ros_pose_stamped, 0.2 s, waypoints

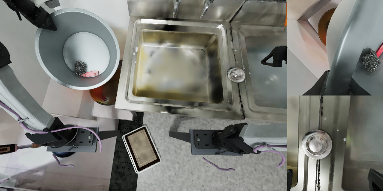R 295 -506 303, 31 1 -95, 0 -100 -1, 89. L 451 398 304, 14 -14 -98, -65 -76 1, 14. Camera 38 -4 712, 27 1 -96, 2 -100 -1
right_pose: {position: {x: 0.2947, y: -0.5061, z: 0.3028}, orientation: {x: -0.988, y: 0.003, z: -0.155, w: 0.003}}
right_gripper: {position: 0.0892}
left_pose: {position: {x: 0.4515, y: 0.3978, z: 0.3041}, orientation: {x: 0.934, y: -0.345, z: 0.089, w: 0.040}}
left_gripper: {position: 0.0136}

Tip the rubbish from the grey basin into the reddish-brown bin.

right_pose: {position: {x: 0.2948, y: -0.5058, z: 0.3029}, orientation: {x: -0.988, y: 0.003, z: -0.155, w: 0.004}}
right_gripper: {position: 0.0896}
left_pose: {position: {x: 0.4708, y: 0.4062, z: 0.2900}, orientation: {x: 0.916, y: -0.388, z: 0.100, w: 0.036}}
left_gripper: {position: 0.0000}
